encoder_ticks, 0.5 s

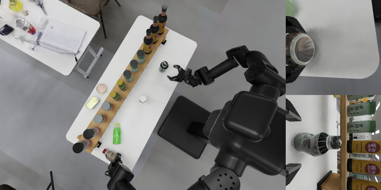R joints -10 -50 75 -93 -43 -35 -53, 388 -234 51, 97 -2 -26, -2 -100 0, 90. L joints -67 69 -104 -67 -92 -38 7, 408 549 24, 26 -2 -96, 7 100 0, 65. Camera 397 176 1124, 7 -12 -99, -86 -51 0
1939,1477,2905,994,1562,1653,1451,90,1281,2836,867,1288,1004,1617,2131,65

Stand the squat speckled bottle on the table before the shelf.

1945,1470,2909,984,1566,1651,1447,90,1275,2844,868,1278,1004,1612,2128,42
